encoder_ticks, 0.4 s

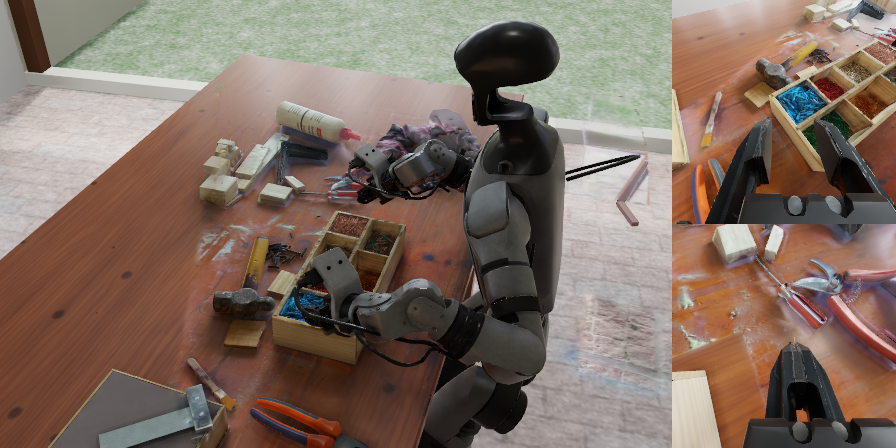R joints -19 -16 5 -27 77 54 -81, 297 -169 33, 66 -26 -70, -37 -93 1, 1. L joints 23 54 54 -34 -41 51 -52, 223 257 126, 72 -46 -53, -53 -85 1, 39. Camera -68 951 837, 28 -75 -59, -94 -35 0
1835,1861,2106,1735,2920,2663,1122,1,2307,2668,2659,1666,1576,2631,1460,39

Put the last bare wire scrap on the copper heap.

1823,1888,2074,1716,2940,2705,1088,0,2307,2668,2659,1666,1576,2631,1460,40
